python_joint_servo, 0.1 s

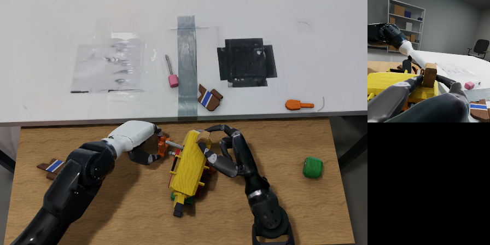R joints -13 1 4 9 -7 -6 13, 466 -45 86, 26 96 1, 95 -26 17, 20, tips 0 104 169, 1 144 186, -13 98 116, -31 103 119, -51 105 116. L joints -31 21 -25 7 37 14 -37, 472 55 -18, -13 -70 -70, 97 -25 8, 23, tips 37 93 173, 37 135 183, 37 94 119, 53 96 115, 70 102 112. Camera 126 -17 905, 42 2 -91, 4 -100 0
right.servo_j([-0.220, 0.012, 0.071, 0.162, -0.128, -0.098, 0.234])
right.gripper.move(0.020)
right.move_thumb(0.000, 0.104, 0.169)
right.move_index(0.001, 0.144, 0.186)
right.move_middle(-0.013, 0.098, 0.116)
right.move_ring(-0.031, 0.103, 0.119)
right.move_little(-0.051, 0.105, 0.116)
left.servo_j([-0.547, 0.375, -0.432, 0.129, 0.653, 0.242, -0.647])
left.gripper.move(0.023)
left.move_thumb(0.037, 0.093, 0.173)
left.move_index(0.037, 0.135, 0.183)
left.move_middle(0.037, 0.094, 0.119)
left.move_ring(0.053, 0.096, 0.115)
left.move_little(0.070, 0.102, 0.112)

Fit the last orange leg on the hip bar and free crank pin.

right.servo_j([-0.219, 0.011, 0.070, 0.163, -0.131, -0.092, 0.233])
right.gripper.move(0.000)
right.move_index(0.001, 0.143, 0.186)
left.servo_j([-0.551, 0.367, -0.433, 0.126, 0.660, 0.255, -0.656])
left.gripper.move(0.000)
left.move_little(0.070, 0.102, 0.111)
